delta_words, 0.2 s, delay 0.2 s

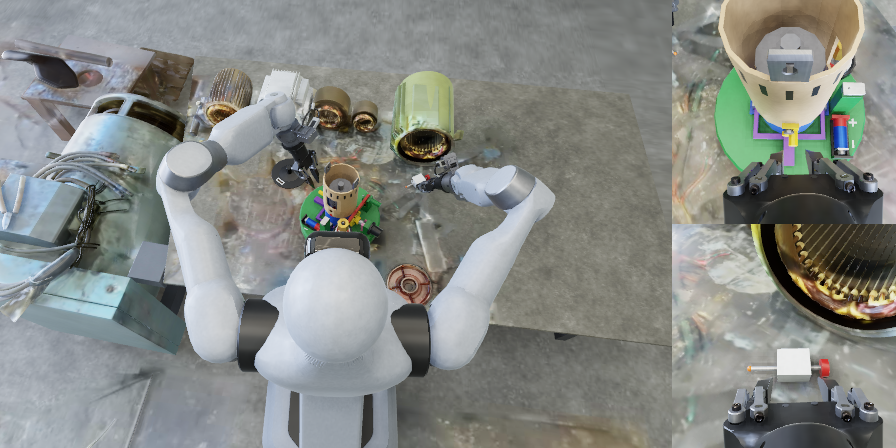R 336 1257 828, -24 82 52, 90 -2 44, 52. L -54 1122 737, 32 93 -19, -52 0 -86, 25. Camera 1291, 1 89 46, 100 -1 0

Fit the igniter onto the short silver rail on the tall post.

R left 3 down 8 away 5 tipaway 0 open 1 L right 0 tipaway 0 open 1
